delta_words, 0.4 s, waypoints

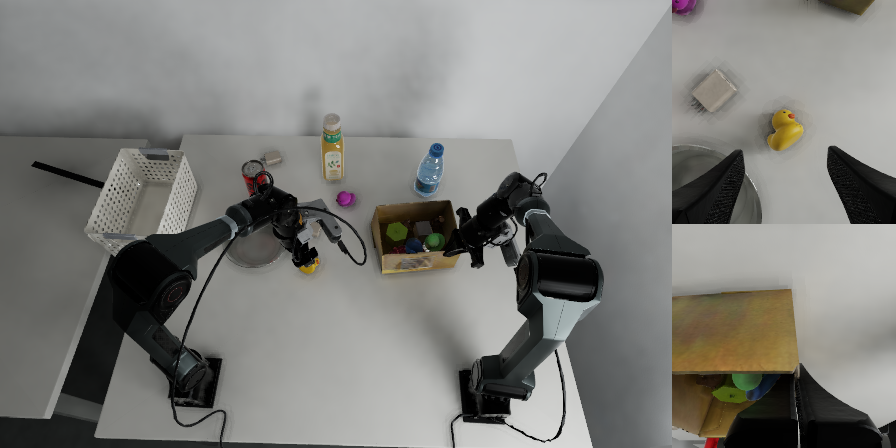R 257 847 442, -43 90 -5, 7 -3 -100, 3. L -85 837 444, 18 98 11, 48 1 -88, 72. Camera 939, -1 85 52, 100 1 0

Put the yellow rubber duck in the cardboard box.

R close 3 L left 7 down 12 near 2 tipnear 1 cw 1 open 1
